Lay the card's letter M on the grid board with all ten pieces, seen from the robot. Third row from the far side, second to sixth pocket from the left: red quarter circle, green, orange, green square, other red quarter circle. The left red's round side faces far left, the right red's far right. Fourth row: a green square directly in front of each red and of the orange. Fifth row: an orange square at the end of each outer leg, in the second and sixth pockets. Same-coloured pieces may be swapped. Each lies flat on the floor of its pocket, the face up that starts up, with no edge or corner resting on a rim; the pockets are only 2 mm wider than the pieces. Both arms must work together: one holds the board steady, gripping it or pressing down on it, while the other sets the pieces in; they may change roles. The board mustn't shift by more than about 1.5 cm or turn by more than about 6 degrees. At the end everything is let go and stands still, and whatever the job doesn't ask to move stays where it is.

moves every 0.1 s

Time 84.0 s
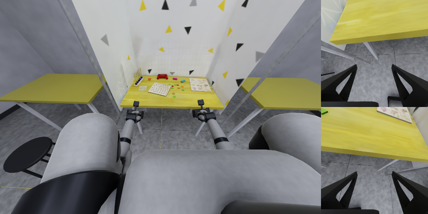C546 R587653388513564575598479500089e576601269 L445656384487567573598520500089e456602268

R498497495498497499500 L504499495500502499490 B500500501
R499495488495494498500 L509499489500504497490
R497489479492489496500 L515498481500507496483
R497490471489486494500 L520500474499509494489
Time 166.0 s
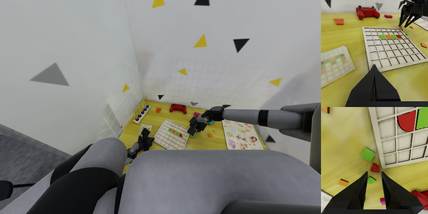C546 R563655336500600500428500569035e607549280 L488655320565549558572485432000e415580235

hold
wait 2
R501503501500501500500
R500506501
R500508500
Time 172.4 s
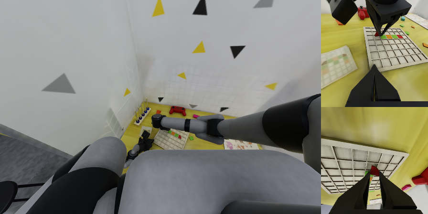C547 R516656341525597508527486595023e559575295 L489657319564549560573486433000e423580231

R499501498 L501501498
R500501498 L501501498
R500501498 L502501498
R500501498 L501501498
R499501498 L501501498
R499500498 L502501498
R499499498 L502501498
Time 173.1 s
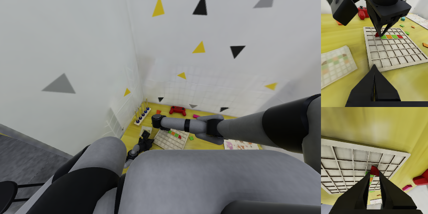C547 R516656341525597507527486595023e559576295 L489657319564549560573486433000e423580231

L501501498
L501501498
R500500499500499500500 L502501498
R499501498500498500500 L501501498
R499501498 L501501498
R499501498 L501501498
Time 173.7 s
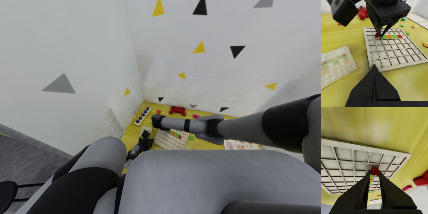C547 R516657340525597507527487595023e559576295 L489657319564549560573486433000e423580231

R499500498 L502501498
L502501498
L501501498
L501501498
L502501498
L501501498
L501501498
L501501498
R498499499 L501501498
R496500498 L501501498
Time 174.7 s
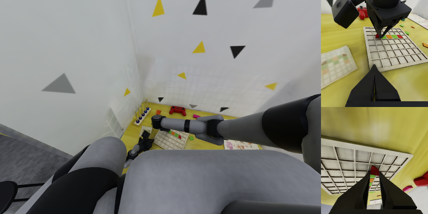C547 R516657340525597507526487596023e558576295 L489657319564549560573486433000e423580231

R495500498 L502501498
R494499499 L501501498
R493498499 L501501498
R495499498 L502501498
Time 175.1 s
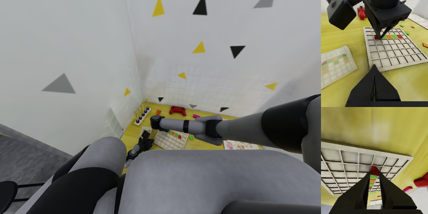C547 R514657339524597507526487596023e557576295 L489657319564549560573486433000e423580231

R495499498 L501501498
R495499498 L501501498
R495499498 L502501498
R496499498 L501501498
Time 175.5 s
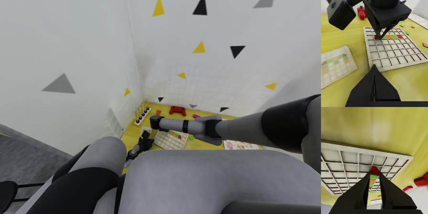C547 R514657339525597507527486595023e557576295 L489657319564549560573486433000e423580231

R497499499 L501501498
R498499499 L501501498
R497499499 L502501498
R498500499 L502501498
R498500499500500500514 L501501498
R498499499500500500508 L501501498
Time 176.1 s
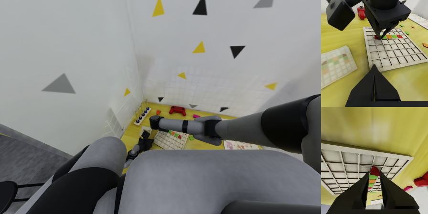C547 R513657339525597507526486596030e556576295 L489657319564549560573486433000e423580231

L501501498
R504498502 L502501498
R505499503 L501501498
R504498503 L501501498
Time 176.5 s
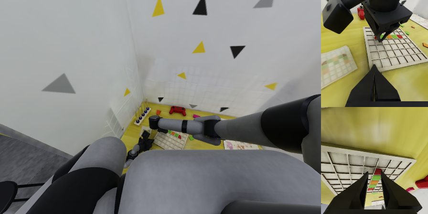C547 R512658338524597506526487596032e556576295 L489657319564549560573486433000e423580231

R502493503 L502501498
R502490502 L501501498
R509488504500499500504e511495497 L501501498
R517489503500498501500e520499493 L501501498e505497499
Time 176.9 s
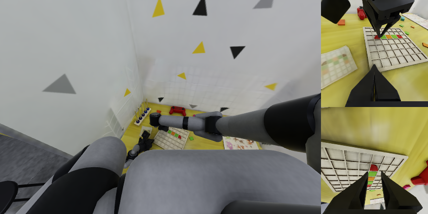C547 R514654340524597508525486596033e559573297 L489657319564549560573486433000e423581231

R530494496498497502500e536497492 L501501497
R538498494496496503500 L501501497
R539499499498497501500 L501501498
R538498502498497502500 L501501498
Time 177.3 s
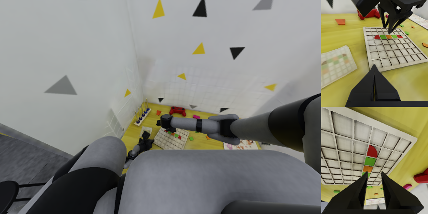C547 R526655338520598506519491598034e573573294 L489659319564549560573486433000e424581230

R537497502498496504500 L501501498
R540496502498496504500 L501501498
R533499500 L501501498
R531500499498498502500 L501501498
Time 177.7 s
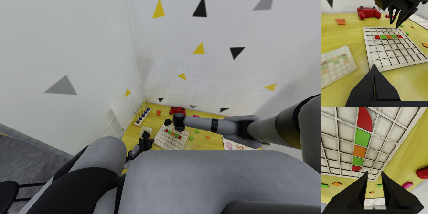C547 R539654339516599504514493599034e587570290 L489659319564549560573486433000e424581230

R529498499498496504500 L501501498
R539498500498496504500 L501501498
R532501498 L501501498
R530501498499499502500 L501501498
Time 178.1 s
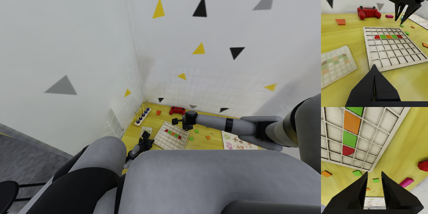C547 R551653341512599503508496600034e598565285 L489659319564549560573486433000e424581230

R527502498499496505500 L501501498
R538502499499496505500 L501501498
R532502498 L501501498
R529503496498499503500 L501501498
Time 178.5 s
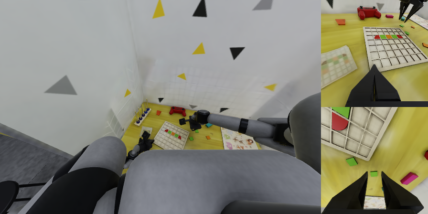C547 R563653341507600502502498600034e605561280 L489659319564549560573486433000e424581230

R522503498498496505500 L501501498
R529502500499498503500 L501501498
R522502499500500502500 L501501498
R516504498500500503500 L501501498
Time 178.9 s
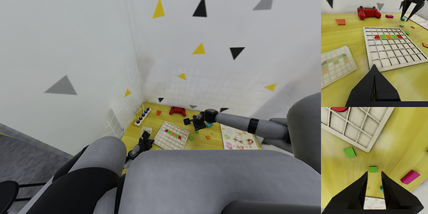C547 R570653341503600501496499600034e609558277 L489659319564549560573486433000e424581230

R513506497499499503500 L501501498
R515506499 L501501498
R512504499500501502500 L501501498
R505505499 L501501498
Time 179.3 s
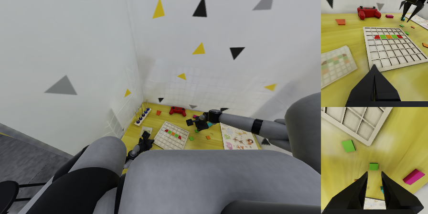C547 R574655341501600501493499600034e611557275 L489659319564549560573486433000e424581230

R503508499 L501501498
R500509499 L501501498
R499506500 L501501498
R495505502 L501501498
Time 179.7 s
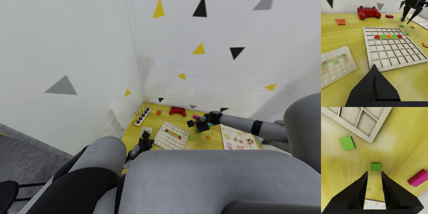C547 R576658340501600499494501600034e611558275 L489659319564549560573486433000e424581230

R497505502 L501501498
R497504501 L501501498
R497502501 L501501498
R498501502 L501501498
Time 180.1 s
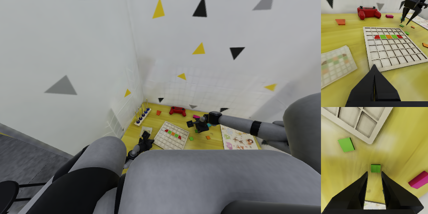C547 R576659340501600499494501600034e610559275 L489659319564549560573486433000e424581230

R498501502 L501501498
R498500502 L501501498
R498500500 L501501498
L501501498
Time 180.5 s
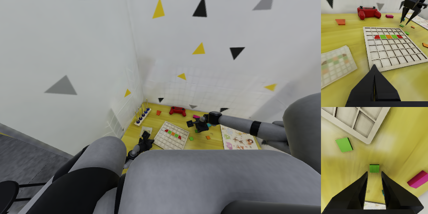C547 R576659341501600501495499600034e610559275 L489659319564549560573486433000e424581230

L501501498
L501501498
R499502500 L501501498
R499505500500502500500 L501501498
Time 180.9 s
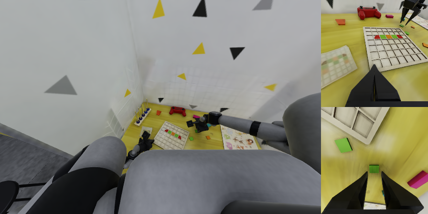C547 R575660341500600501495499600034e610560275 L489659319564549560573486433000e424581230

R499506499 L501501498
R499506499 L501501498
R501504500 L501501498
R501502500 L501501498
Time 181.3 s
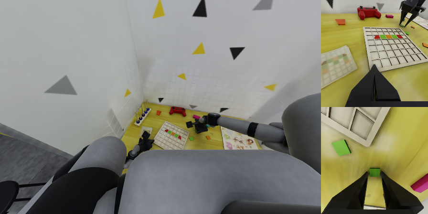C547 R575662340500600500497500600034e609561275 L489659319564549560573486433000e424581230

R501500501500500500483 L501501498
R501499501500500500483 L501501498
R501499500500500500491 L501501498
R500499500500500500495 L501501498
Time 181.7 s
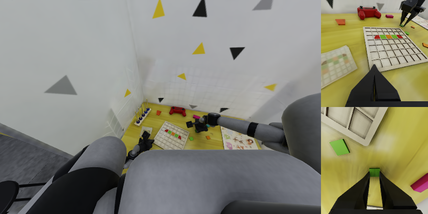C547 R575662341500600500497500600023e609561275 L489659319564549560573486433000e424581230

R500499500500500500495 L501501498
R500499500500500500495 L501501498
R500495500500500500505 L501501498
R500491500 L501501498
R496486500501497499500 L501501498
R491482499501494498500 L501501498
R480482500501488496500 L501501498
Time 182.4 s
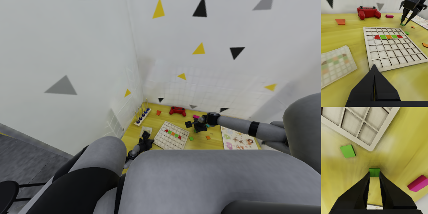C547 R572659339500600500491500600023e609560276 L489659319564549560573486433000e424581230

R473483502502484495500 L501501498
R466486502502483495500 L501501498
R459487503502482496500 L501501498
R460490503502482496500 L501501498
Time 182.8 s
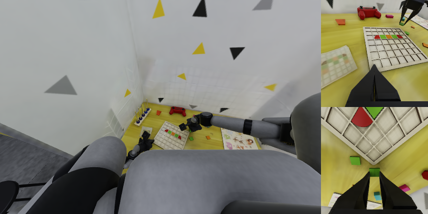C547 R560656339507600503469499595023e606559280 L489659319564549560573486433000e424581230

R461490504502482496500 L501501498
R461492503502482495500 L501501498
R461493503502482495500 L501501498
R463495502501482495500 L501501498
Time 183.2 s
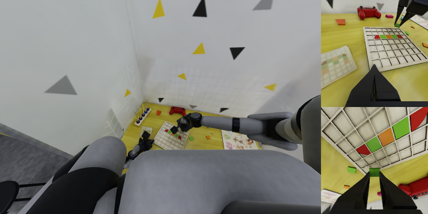C547 R543654338511599507445500584023e599560286 L489659319564549560573486433000e424581230

R464496502500482494500 L501501498
R463496502500482494500 L501501498
R462496502501482494500 L501501498
R463498501501483494500 L501501498
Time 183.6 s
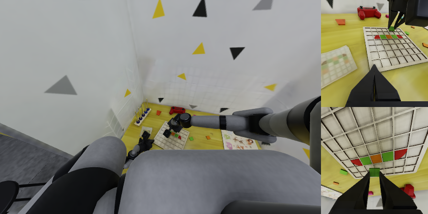C547 R529654337517598510427506568023e590562292 L489659319564549560573486433000e424581230

R468499500500485495500 L501501498
R477498501500489496500 L501501498
R483498502500491496500 L501501498
R486500502500492496500 L501501498
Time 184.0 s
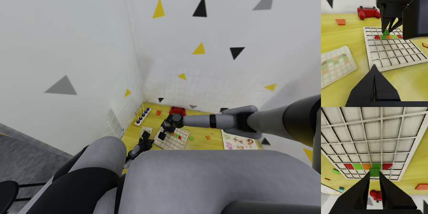C547 R519655337520597512418510556023e582563295 L489659319564549560573486433000e424581230

R487500500500492497500 L501501498
R490500500501494497500 L501501498
R494500501501497497500 L501501498
R494501501 L501501498
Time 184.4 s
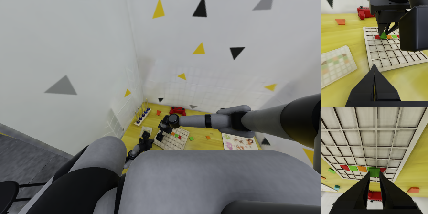C547 R515656337521597514415512551023e578564297 L489659319564549560573486433000e424581230

R494501500 L501501498
R496501499500499499500 L501501498
R497502498 L501501498
R497503497 L501501498
